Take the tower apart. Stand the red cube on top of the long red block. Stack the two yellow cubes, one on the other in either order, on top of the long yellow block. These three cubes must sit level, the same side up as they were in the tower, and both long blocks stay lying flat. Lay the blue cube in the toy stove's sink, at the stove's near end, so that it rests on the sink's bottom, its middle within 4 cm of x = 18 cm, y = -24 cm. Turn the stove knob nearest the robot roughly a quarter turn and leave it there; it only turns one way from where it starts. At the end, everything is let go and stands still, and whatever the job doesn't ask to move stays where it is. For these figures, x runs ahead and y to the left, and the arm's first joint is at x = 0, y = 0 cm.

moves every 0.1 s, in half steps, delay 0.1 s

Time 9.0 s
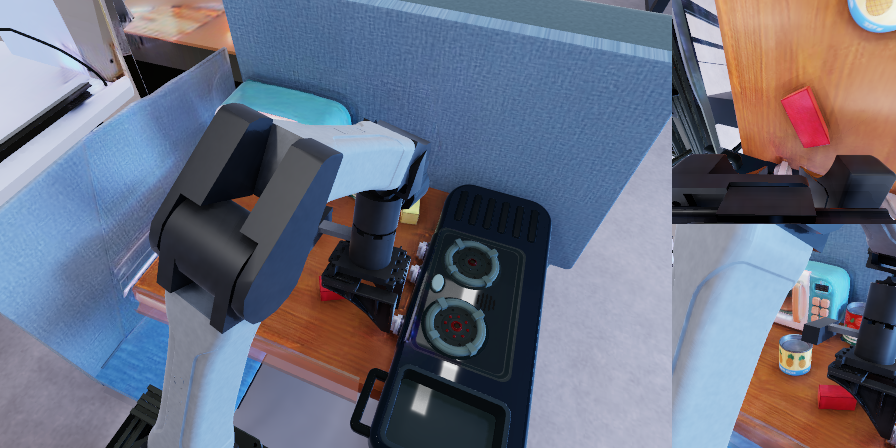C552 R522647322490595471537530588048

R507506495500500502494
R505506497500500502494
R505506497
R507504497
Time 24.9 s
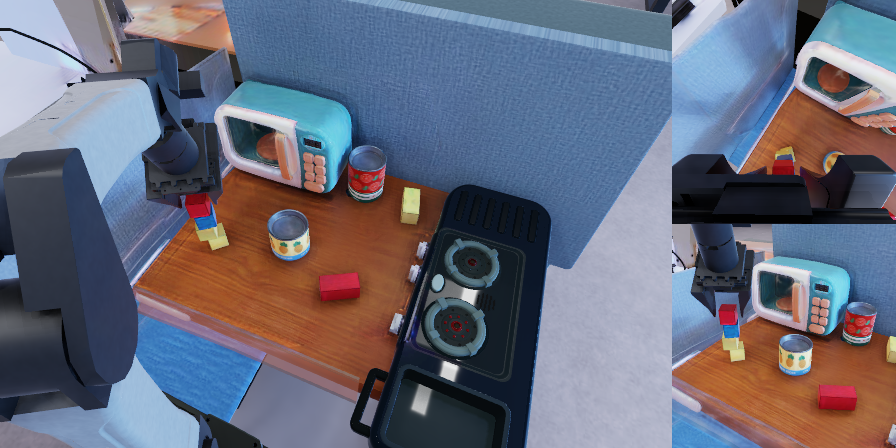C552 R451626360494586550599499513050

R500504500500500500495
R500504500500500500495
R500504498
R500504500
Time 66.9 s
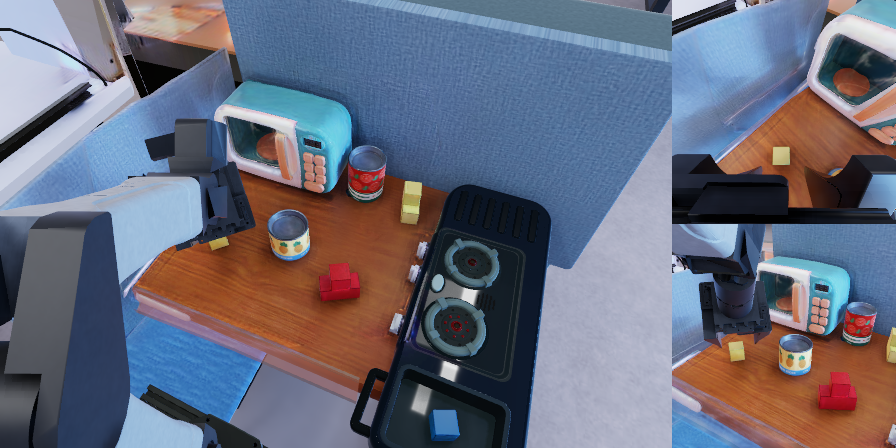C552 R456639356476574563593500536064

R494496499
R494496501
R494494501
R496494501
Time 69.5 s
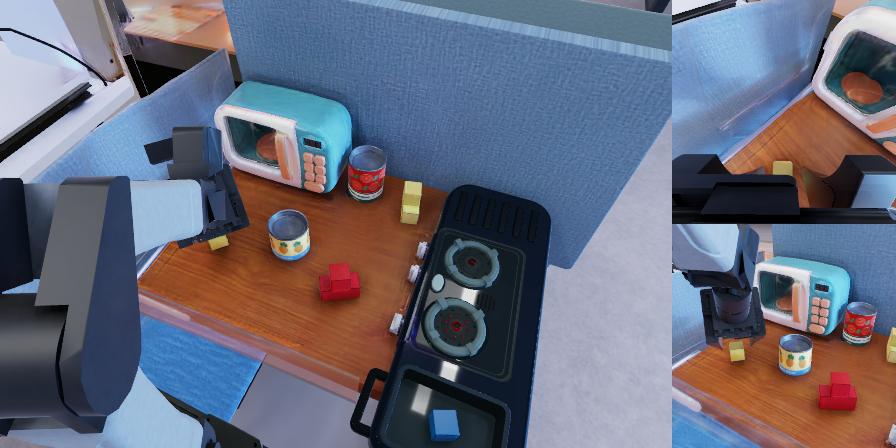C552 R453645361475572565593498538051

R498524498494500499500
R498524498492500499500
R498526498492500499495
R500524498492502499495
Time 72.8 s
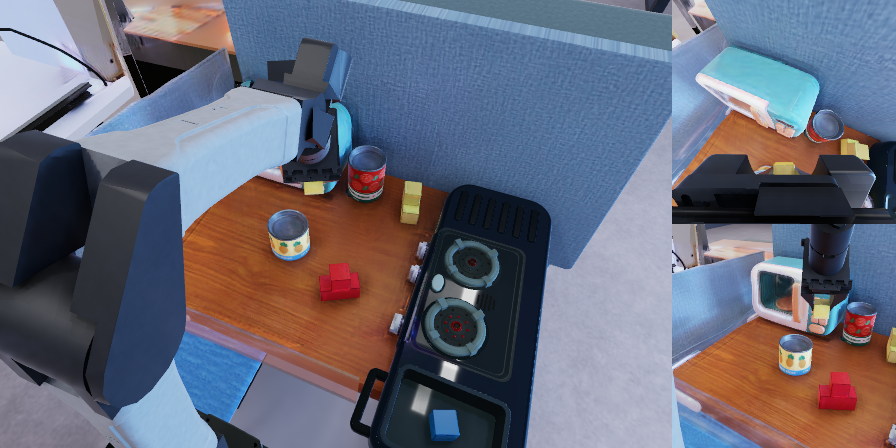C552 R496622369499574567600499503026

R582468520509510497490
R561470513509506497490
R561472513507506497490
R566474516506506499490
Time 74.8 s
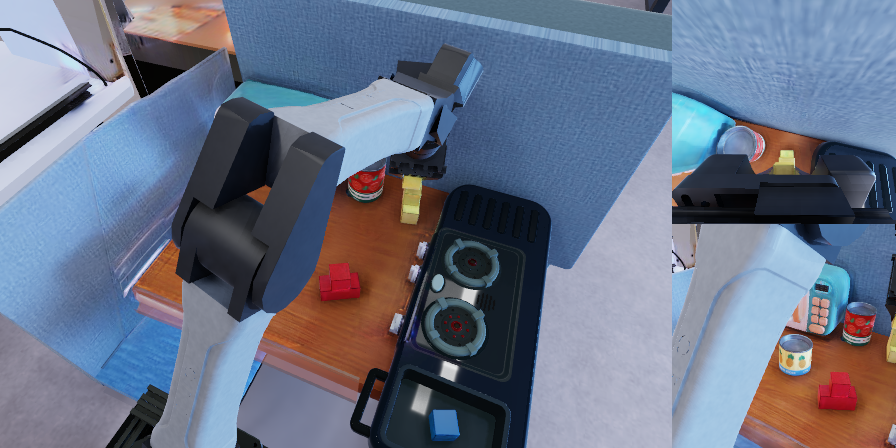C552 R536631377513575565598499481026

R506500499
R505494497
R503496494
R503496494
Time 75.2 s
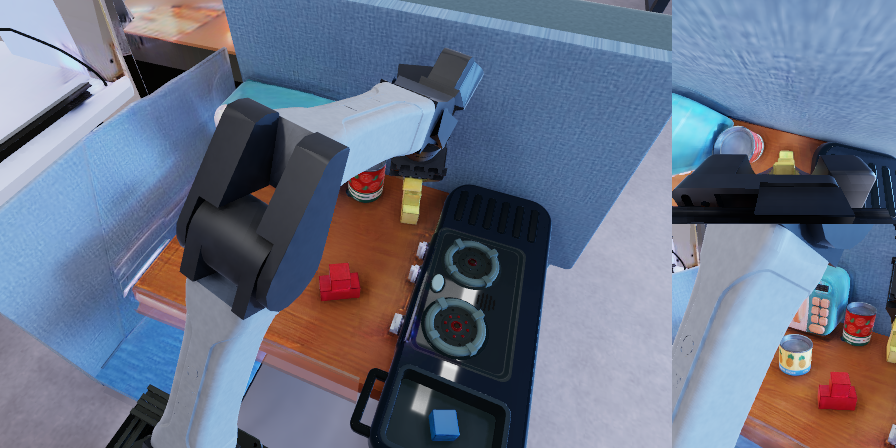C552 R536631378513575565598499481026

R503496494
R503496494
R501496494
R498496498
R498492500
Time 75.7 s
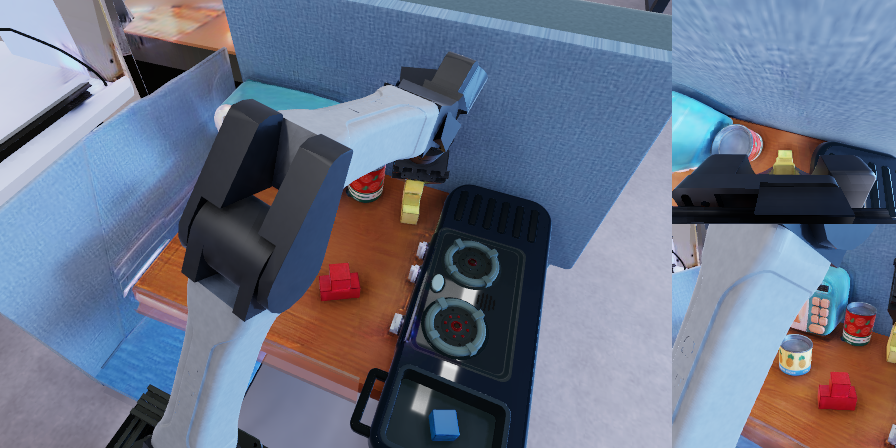C552 R537632377512574566598500482026

R500490502
R500490502
R500490500
R500490500
R500490500
R509480509505502497490
R515472519507502495490
R512488512503502496490
R505502507500502500490
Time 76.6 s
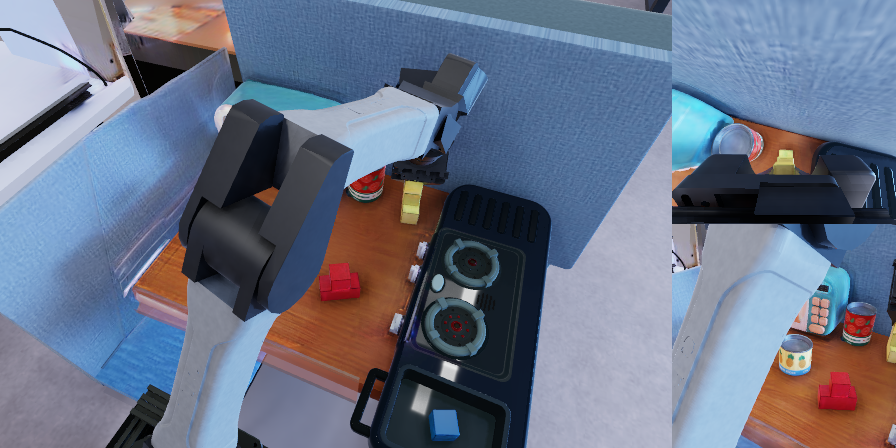C552 R537632377512574566598500483026

R505506505
R505506505
R505506505
R505508505
R505508505
R505510505
R503510505
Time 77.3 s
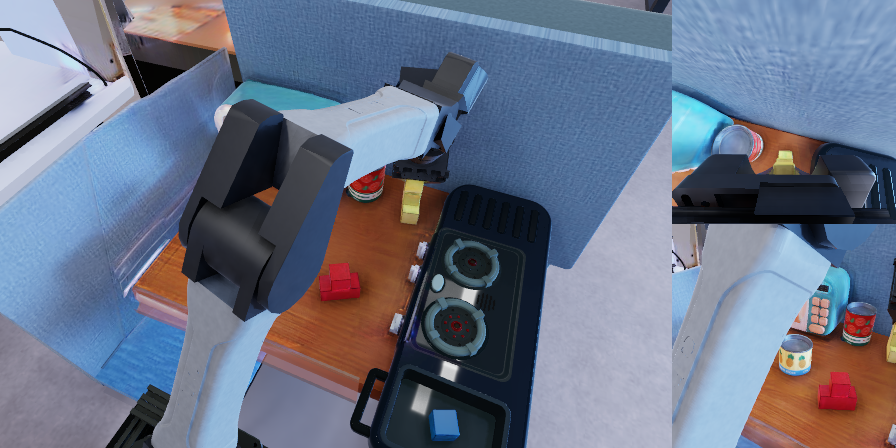C552 R537631377512574567598500483026

R503512505
R504512503498500500521
R504512503498500500521
R504512503498500500515
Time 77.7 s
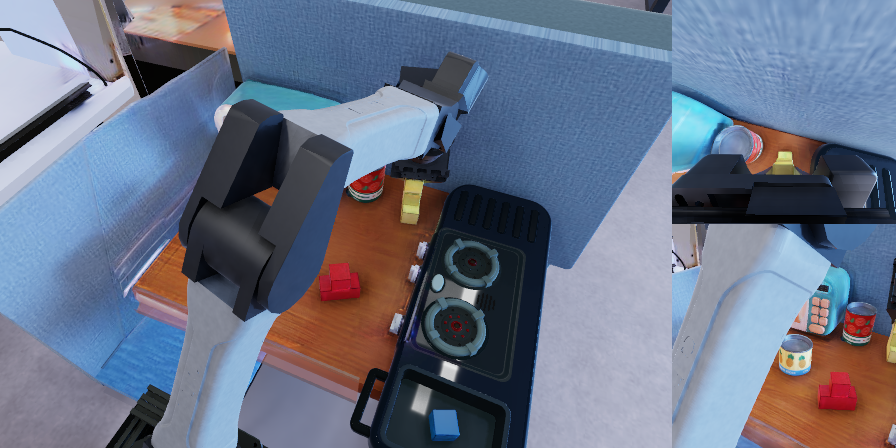C552 R537631377512573567598500483049

R504512503
R502512502
R502510502
R502504502
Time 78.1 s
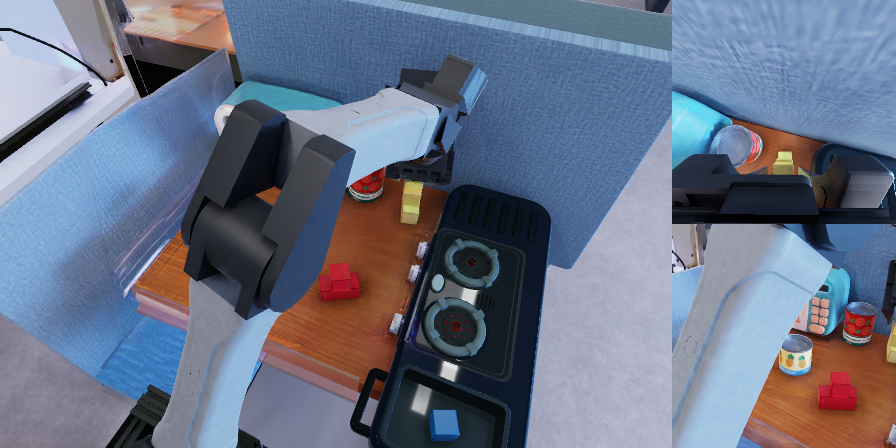C552 R537633377512574566598500483046

R507462507507502495500
R512424514514502490500
R511412508514502490500
R508410499511502492500
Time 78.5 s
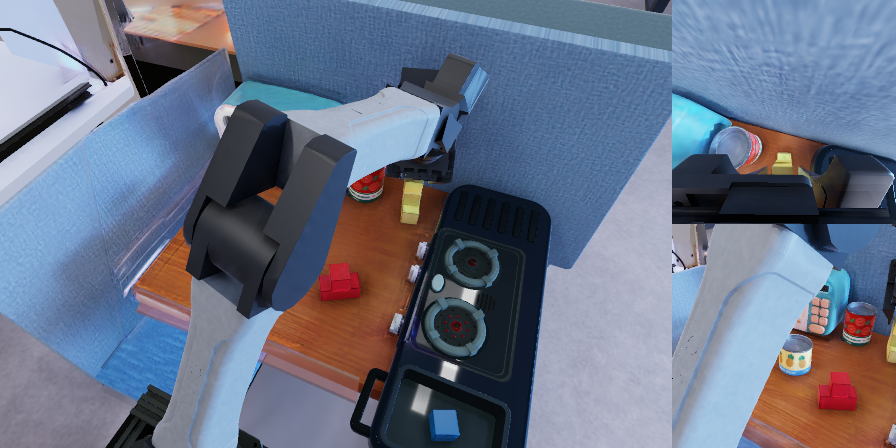C552 R538630379513572568598499483046

R498406486507500493500
R497392481507500493500
R499398482507500493518
R503412482507500493518
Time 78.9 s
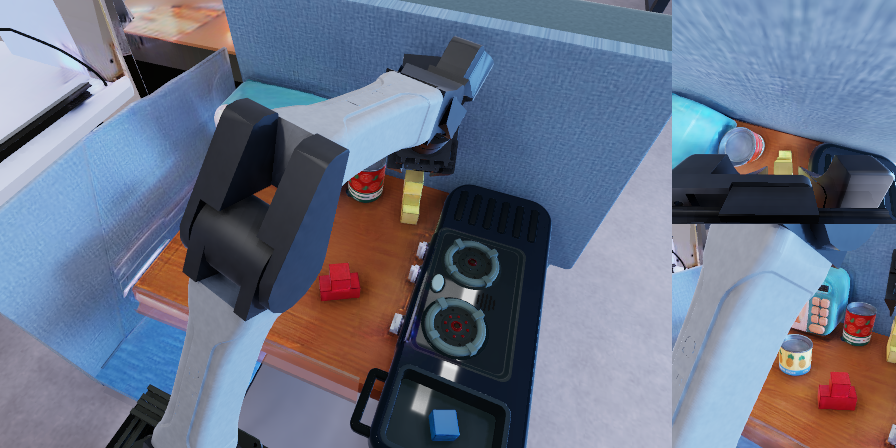C552 R537626377512574566598500483051

R499434480505500497508
R495450477500500500500
R495452479
R498450490505500497500
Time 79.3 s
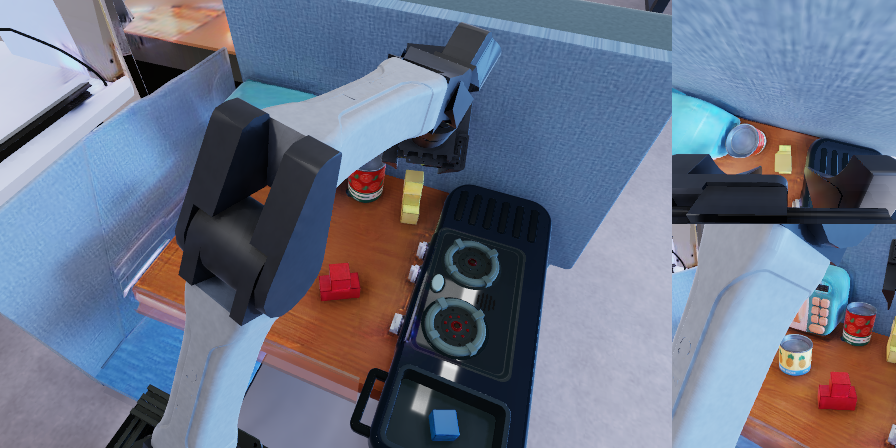C552 R537622374511576564598501482065

R499452492507500495500
R499452494507500495500
R499452496507500495500
R499452496507500495500
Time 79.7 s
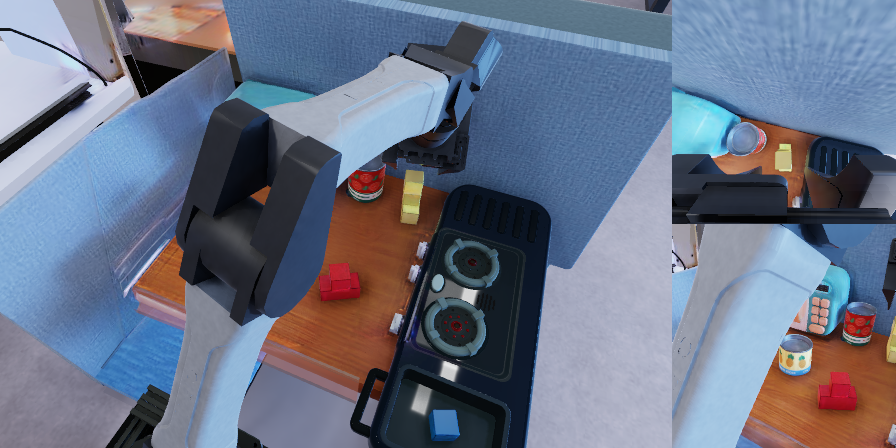C552 R537622374511576564598502482065

R501452496507500495500
R501456496507500495500
R500464498507500495500
R500480498
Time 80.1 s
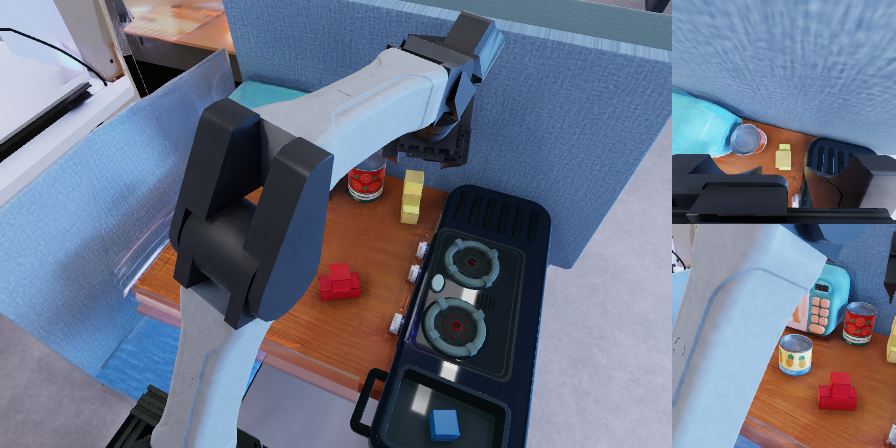C552 R537616374512574566598500482065

hold
R500508500
R500510500
R498510500
R498510500
R498510500
R498510500
R498510500
R498510500
R500510500
R500510500
R500510500
R500510500
R500508500
R500508500
R500508500
R500508500
R500508500
R500508500
R500508500
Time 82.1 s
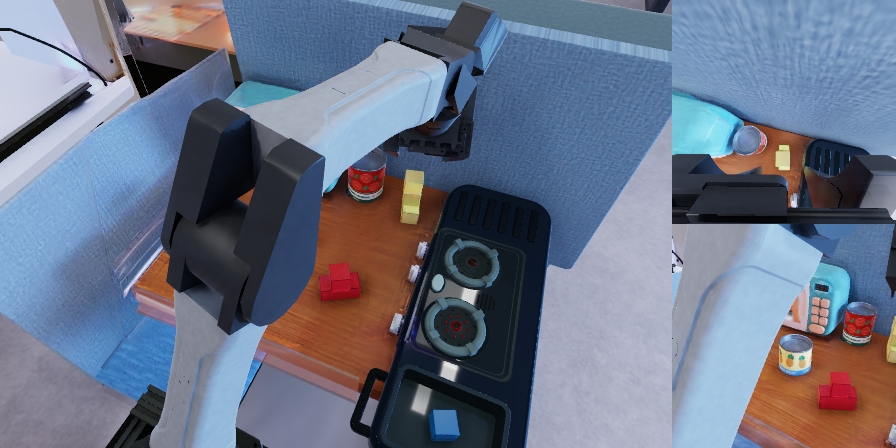C552 R537615373513574567598499482065

done
